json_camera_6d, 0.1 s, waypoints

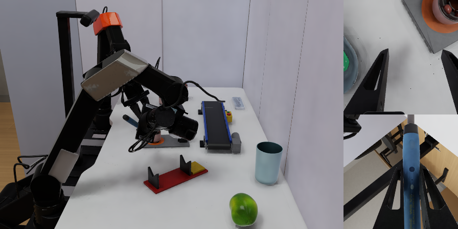R -97 37 1058, -40 17 90, -19 95 -26, 15. L -91 7 1258, 45 88 13, -45 35 -82, 52. Camera 573, 0 -92 -40
{"right": {"position": [-0.097, 0.037, 1.058], "rotation": [0.896, 0.280, 0.345, -0.195, 0.945, -0.261], "gripper": 0.015}, "left": {"position": [-0.091, 0.007, 1.258], "rotation": [0.766, -0.315, -0.560, -0.455, 0.350, -0.819], "gripper": 0.052}}

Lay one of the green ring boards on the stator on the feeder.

{"right": {"position": [-0.096, 0.037, 1.058], "rotation": [0.896, 0.281, 0.343, -0.195, 0.945, -0.262], "gripper": 0.000}, "left": {"position": [-0.051, -0.016, 1.308], "rotation": [0.802, -0.282, -0.527, -0.424, 0.352, -0.834], "gripper": 0.051}}
